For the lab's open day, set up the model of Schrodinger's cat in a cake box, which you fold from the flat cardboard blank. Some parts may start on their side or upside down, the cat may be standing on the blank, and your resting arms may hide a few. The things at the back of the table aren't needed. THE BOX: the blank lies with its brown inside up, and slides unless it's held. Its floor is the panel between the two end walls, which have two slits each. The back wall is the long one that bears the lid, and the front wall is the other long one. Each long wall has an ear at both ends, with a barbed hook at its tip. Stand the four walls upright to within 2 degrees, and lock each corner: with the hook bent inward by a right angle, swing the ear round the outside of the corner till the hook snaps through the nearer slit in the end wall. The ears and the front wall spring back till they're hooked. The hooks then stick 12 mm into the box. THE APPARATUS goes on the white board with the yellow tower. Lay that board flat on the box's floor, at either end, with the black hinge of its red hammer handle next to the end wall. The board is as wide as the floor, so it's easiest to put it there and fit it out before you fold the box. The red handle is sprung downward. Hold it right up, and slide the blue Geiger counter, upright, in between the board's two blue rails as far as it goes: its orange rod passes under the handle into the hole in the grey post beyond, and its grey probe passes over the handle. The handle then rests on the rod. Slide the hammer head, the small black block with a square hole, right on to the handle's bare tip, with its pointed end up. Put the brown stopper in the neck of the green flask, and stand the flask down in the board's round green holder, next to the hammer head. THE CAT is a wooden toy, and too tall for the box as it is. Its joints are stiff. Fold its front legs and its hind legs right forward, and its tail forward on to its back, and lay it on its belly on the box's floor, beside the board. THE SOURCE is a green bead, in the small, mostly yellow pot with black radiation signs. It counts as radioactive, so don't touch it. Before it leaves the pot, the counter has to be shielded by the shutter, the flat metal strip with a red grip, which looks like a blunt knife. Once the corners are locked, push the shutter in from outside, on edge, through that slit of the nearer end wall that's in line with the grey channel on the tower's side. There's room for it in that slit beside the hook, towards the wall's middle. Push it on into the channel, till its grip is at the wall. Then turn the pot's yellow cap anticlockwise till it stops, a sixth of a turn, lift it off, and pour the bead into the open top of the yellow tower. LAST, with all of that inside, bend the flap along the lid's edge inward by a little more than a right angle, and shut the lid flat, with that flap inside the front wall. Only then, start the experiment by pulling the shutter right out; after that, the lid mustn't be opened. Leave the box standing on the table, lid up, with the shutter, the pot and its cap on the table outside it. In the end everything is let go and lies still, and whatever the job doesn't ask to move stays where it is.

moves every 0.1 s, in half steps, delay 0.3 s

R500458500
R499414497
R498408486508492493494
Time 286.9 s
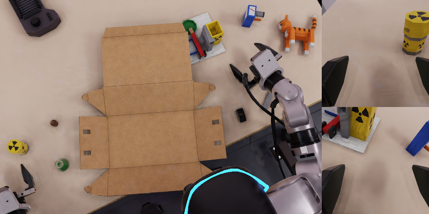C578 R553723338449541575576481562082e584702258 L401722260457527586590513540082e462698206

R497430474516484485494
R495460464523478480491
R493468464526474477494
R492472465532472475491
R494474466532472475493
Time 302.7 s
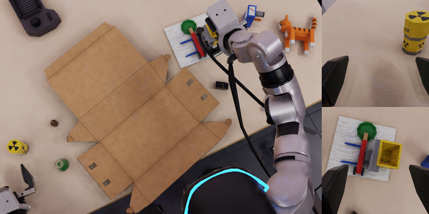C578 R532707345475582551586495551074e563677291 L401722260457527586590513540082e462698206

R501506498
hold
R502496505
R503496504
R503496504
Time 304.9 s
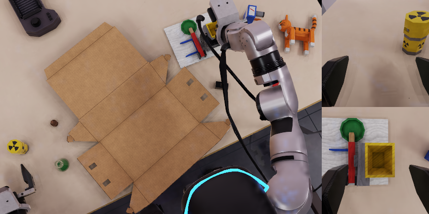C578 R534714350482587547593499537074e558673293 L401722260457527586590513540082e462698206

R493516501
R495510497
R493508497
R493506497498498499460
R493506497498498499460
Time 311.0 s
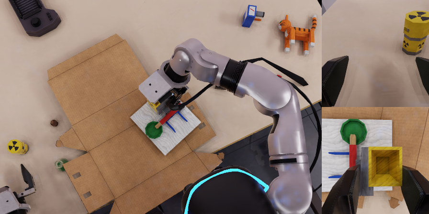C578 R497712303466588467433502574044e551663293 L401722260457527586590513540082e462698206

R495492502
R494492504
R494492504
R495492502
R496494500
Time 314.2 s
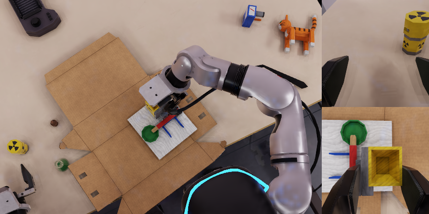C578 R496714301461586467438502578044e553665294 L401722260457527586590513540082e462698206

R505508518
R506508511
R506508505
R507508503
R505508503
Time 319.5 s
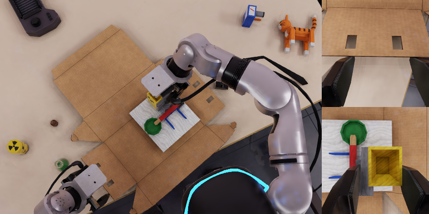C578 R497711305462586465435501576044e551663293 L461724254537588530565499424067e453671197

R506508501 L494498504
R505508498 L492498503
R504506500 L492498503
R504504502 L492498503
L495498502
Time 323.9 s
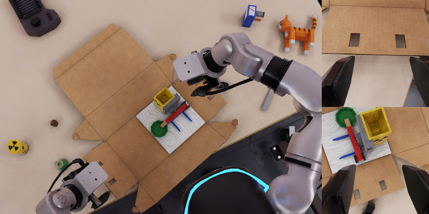C578 R515708313453586482466501594056e570658291 L461724255536588530567499425067e452672198

R554502527500546500500
R556502526500548500500
R558502527499548502500
R558500527499548502500
R558500527500546500495
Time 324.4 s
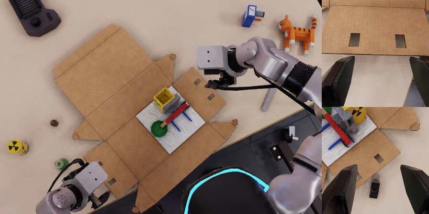C578 R526708318450586500501501600052e579657287 L461724255536588530567499425067e452672198

R558500527500546500495
R558502527500548500500
R560502528500548500500
R562502529500550500500
R564502528500550500500
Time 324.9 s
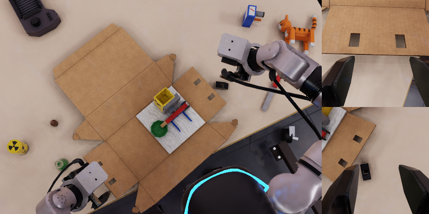C578 R538709324452586517535500594048e584656283 L461724255536588530567499425067e452672198

R562500527500550500495
R564500528500550500495
R564500528500550500500
R567502527500550500500
R567502527500550500500
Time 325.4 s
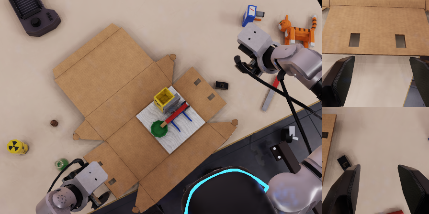C578 R549709330461586533565500576045e587655280 L461724255536588530567499425067e452672198

R567502527500550500500e509512495
R570500526500550500500e506514496
R563494530502548501500
R554488532503546504500
R561498526501548503500
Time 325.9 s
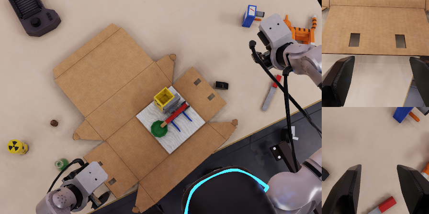C578 R563711335476586545588499548044e589656279 L461724255536588530567499425067e452672198

R561502522500546500500
R551504517500540500500
R543500516500532500500
R530494512502520501500
R526494510500516500500
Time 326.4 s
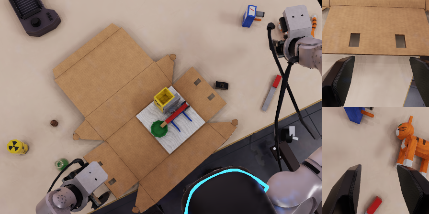C578 R574711341492586551599500516044e588659280 L461724255536588530567499425067e452672198

R523498507500516500500
R527502504498516499500
R526500506501516498500
R526500506499516497500
R524500505499516497500
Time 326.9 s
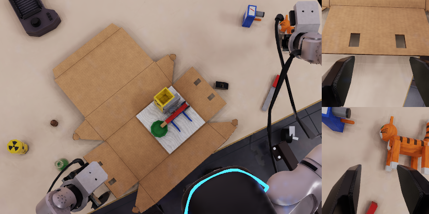C578 R579710344499585552600500501044e587662281 L461724255536588530567499425067e452672198

R523500502498512499500e498518504
R515500500500508500500e500516500
R516498499
R513492500
R512498497
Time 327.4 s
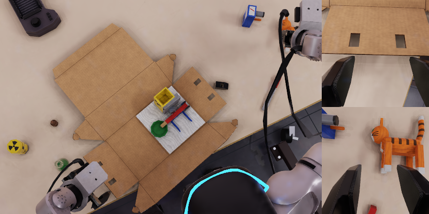C578 R581711346503586552600501492044e586664282 L461724255536588530567499425067e452672198

R512500497
R512500497
R512500497
R508500497
R505500498
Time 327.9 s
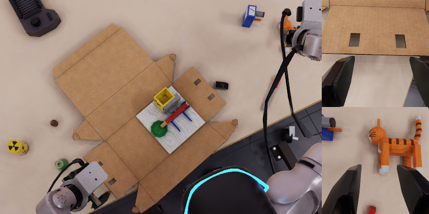C578 R582710346504585552599502490044e587665282 L461724255536588530567499425067e452672198

hold
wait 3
R506516507499502497500
R510530511499504497500
R511534514
R507532512500504500500
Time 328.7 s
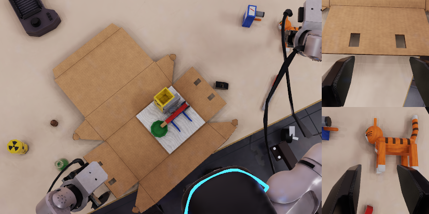C578 R584711345506585552599500490044e587665282 L461724255536588530567499425067e452672198

R502526514
R499524513
R500522509e485520508
R498520508
R498516510
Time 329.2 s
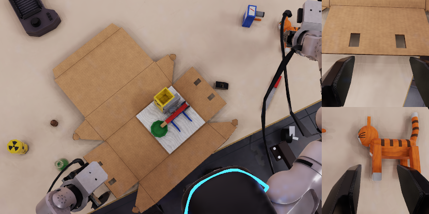C578 R586717348508585551599499487044e584668284 L461724255536588530567499425067e452672198

R498514510
R494514508
R496510505
R492506503
R492504503500500500460
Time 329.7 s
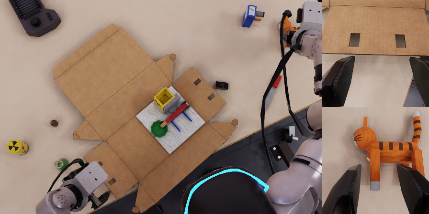C578 R587720349508585551599499486044e581670286 L461724255536588530567499425067e452672198

R490504502500498500460
R490504502499498502472
R493502501499498502490
R496502500500500500490
R498502499500500500490
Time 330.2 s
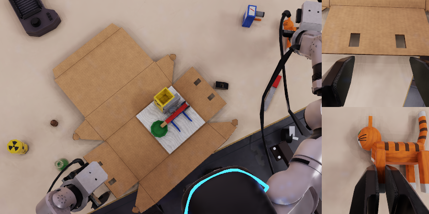C578 R587721350509585551599499486011e580670286 L461724255536588530567499425067e452672198

hold
hold
hold
hold
R498466499 L495472496
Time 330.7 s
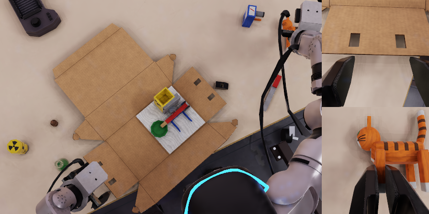C578 R587721350509585552599498486011e580670286 L461724255536588530567499425067e452671198

R500432500 L491446491
R490412493503492504490 L491426500504502497500
R485414484506486505490 L494418513509502495500
R466434473508476511490 L505428536513506486490
R446444473513470515490 L515440553516508479490
R452456480513474515490 L518464546512508479495
R447452486517474517490 L522476539508508473492
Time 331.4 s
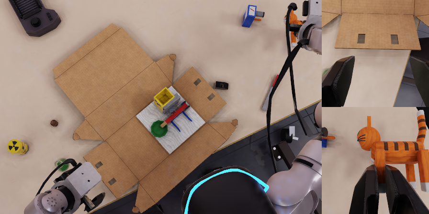C578 R585708348503585553600502491011e584665284 L460712255537587531566499425065e452667197

R448452484518472517490e526504472 L525472547509508471492
R457458484516476514490e522510477 L520476542507506475500
R452448489520474518490 L522482539505506476492
R451446486520472518490 L520474547507508475493
R460456486518476513490 L516474545507508479500
